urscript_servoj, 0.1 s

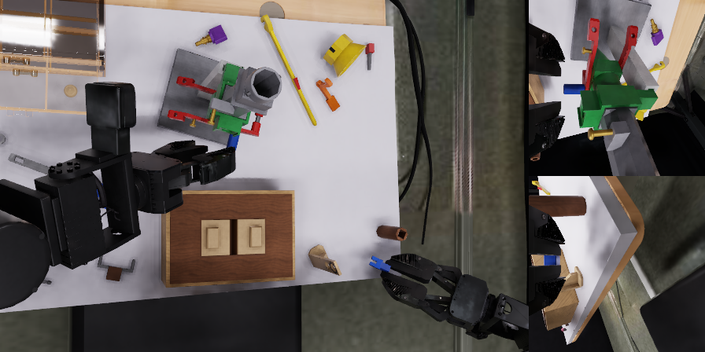R joints 83 -44 -38 -124 148 10 -49, 148 -295 78, 35 74 -57, -83 53 18, 11. L joints 45 117 21 -140 142 -2 6, 352 61 190, 33 -71 -63, -19 -70 69, 30. Camera 292 202 876, 4 -30 -95, -1 -95 30
servoj([1.4572, -0.7642, -0.6696, -2.1564, 2.5874, 0.1818, -0.8621]) # right
rq_move(220) # right
servoj([0.7879, 2.0444, 0.3697, -2.4405, 2.4714, -0.0352, 0.1124]) # left
rq_move(163) # left

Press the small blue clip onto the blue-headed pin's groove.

servoj([1.4581, -0.7810, -0.6201, -2.1680, 2.4317, 0.1373, -0.8423]) # right
rq_move(255) # right
rq_move(164) # left
